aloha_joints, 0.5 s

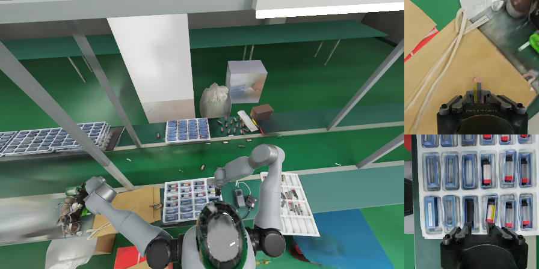R joints -130 -78 62 111 90 -30 -9, 350 -71 82, 0 9 -100, 100 -3 -1, 28. L joints 139 36 -17 -50 101 -12 -50, 341 749 54, -18 15 -97, 58 81 2, 16. Camera -65 42 1298, 64 -4 -77, -9 -100 -3
[2.432, 0.625, -0.305, -0.880, 1.761, -0.211, -0.866, 0.16, -2.268, -1.370, 1.087, 1.939, 1.577, -0.521, -0.160, 0.28]

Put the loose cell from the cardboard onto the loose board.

[2.130, 0.584, -0.231, -1.158, 1.608, -0.449, -0.704, 0.12, -2.256, -1.363, 1.052, 1.776, 1.534, -0.519, -0.324, 0.29]
